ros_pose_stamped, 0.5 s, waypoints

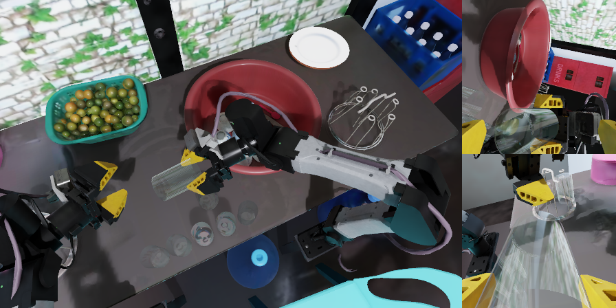R 258 11 262, 3 96 -27, 97 -9 -22, 62. L 293 160 290, 49 -81 -32, 27 -21 94, 84. Camera 41 4 808, 37 -17 -91, -41 -91 0
right_pose: {position: {x: 0.2579, y: 0.0111, z: 0.2616}, orientation: {x: -0.631, y: -0.489, z: -0.381, w: 0.466}}
right_gripper: {position: 0.0619}
left_pose: {position: {x: 0.2934, y: 0.1598, z: 0.2901}, orientation: {x: 0.769, y: 0.267, z: 0.122, w: 0.568}}
left_gripper: {position: 0.0841}

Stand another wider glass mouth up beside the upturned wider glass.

right_pose: {position: {x: 0.2598, y: 0.0733, z: 0.2082}, orientation: {x: -0.691, y: -0.681, z: -0.196, w: 0.144}}
right_gripper: {position: 0.0508}
left_pose: {position: {x: 0.3495, y: 0.3347, z: 0.2689}, orientation: {x: 0.922, y: 0.193, z: 0.266, w: 0.205}}
left_gripper: {position: 0.0758}
